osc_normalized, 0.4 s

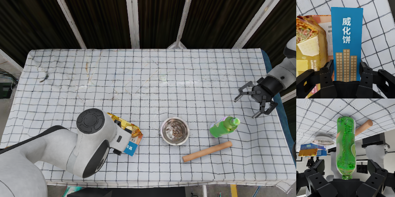R 495 -379 158, -66 61 -43, -68 -73 0, 85. L 311 151 94, 0 0 -100, -95 31 0, 48. Camera 223 2 852, 36 3 -93, 12 -99 1

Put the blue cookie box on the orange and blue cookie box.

[0.000, 0.000, 0.000, 0.000, 0.000, 0.000, -1.00, -0.004, -0.001, 0.041, 0.000, 0.004, -0.002, -0.26]
